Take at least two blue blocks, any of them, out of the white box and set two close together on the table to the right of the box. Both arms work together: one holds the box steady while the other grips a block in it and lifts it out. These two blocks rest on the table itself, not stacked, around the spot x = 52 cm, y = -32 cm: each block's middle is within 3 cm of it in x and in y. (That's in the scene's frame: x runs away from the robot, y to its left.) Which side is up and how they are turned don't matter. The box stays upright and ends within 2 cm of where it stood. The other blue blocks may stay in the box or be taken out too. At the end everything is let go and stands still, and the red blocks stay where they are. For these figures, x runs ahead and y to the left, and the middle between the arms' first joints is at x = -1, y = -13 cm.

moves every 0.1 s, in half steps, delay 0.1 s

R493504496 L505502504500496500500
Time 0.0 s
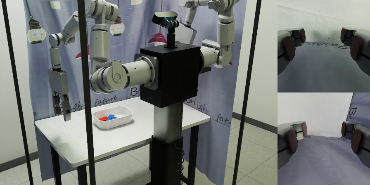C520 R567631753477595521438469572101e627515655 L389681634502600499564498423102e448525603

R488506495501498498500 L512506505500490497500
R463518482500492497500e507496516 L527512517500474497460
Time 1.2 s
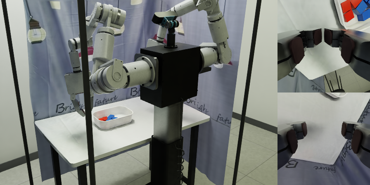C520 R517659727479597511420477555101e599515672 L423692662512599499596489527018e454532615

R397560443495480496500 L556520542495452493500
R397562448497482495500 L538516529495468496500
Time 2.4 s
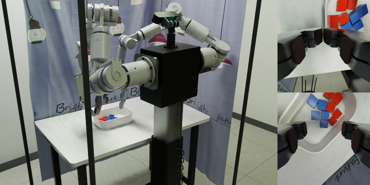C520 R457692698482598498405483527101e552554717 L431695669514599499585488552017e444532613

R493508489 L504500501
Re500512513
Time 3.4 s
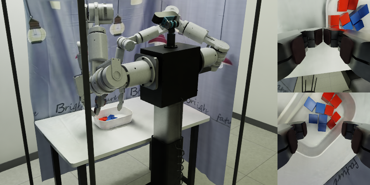C520 R456693697482598498405483527101e551559720 L432695669514599500585488551017e440532611

hold
R501500508500498497460 L500502503
R499502517501496496460 L502504504
R496514517501496496508 L506508508501498498500e474508497
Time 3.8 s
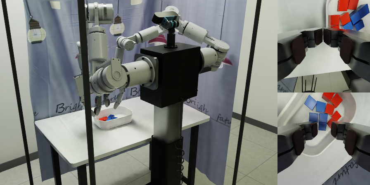C520 R456692699484599498404485525063e550560720 L432695669515599500585488552017e439532611

R500528516501496496493e486548523 L509512511e469510497
R499542510500498497508e488552529 L512516510500498497500
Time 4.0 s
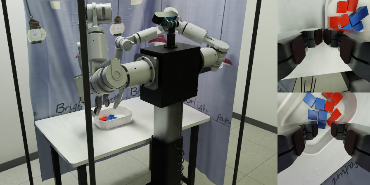C520 R456695701485599499404486522057e549564722 L432696670515599501584487552017e437533611

R501550496 L511520509
R503544497 L508518506
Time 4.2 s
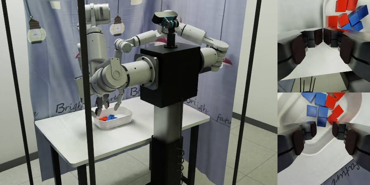C520 R456700701485599498404486523055e548568724 L434699671516599500584487553017e436534612

R503536500 L504516501e479510501
R500520500e499532520 L503510500e474508494
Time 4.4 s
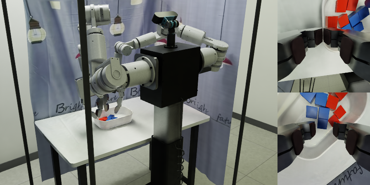C520 R456703701486599498404487523053e547571725 L434700672515599500584487553017e434535613

R500508500e499532523 L504506501
R501502496
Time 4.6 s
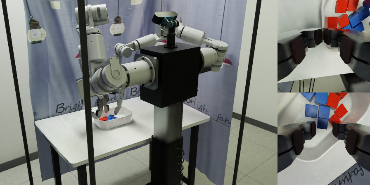C520 R455705701486599498404486523057e547573726 L434701671516599500584487553017e433536612

hold
hold
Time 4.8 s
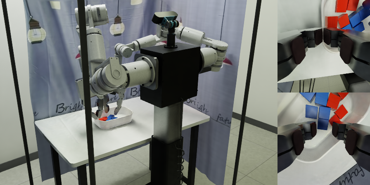C520 R456705701486599498404487523055e547574727 L434701671516599500584487553017e433536613

hold
hold
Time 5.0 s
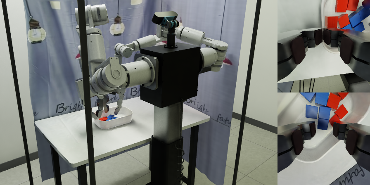C520 R456705701486599498404487523053e547574727 L434701671516599500584487553017e433536613

hold
hold
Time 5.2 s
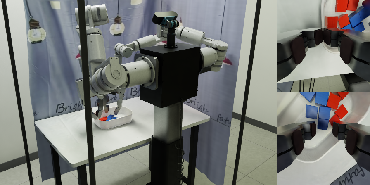C520 R456705701486599498404487523057e547574727 L434701671516599500584487553017e433536613

hold
hold
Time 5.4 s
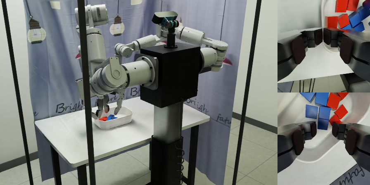C520 R456705701486599498404487523056e547574727 L434701671516599500584487553017e433536613

L501502498
hold
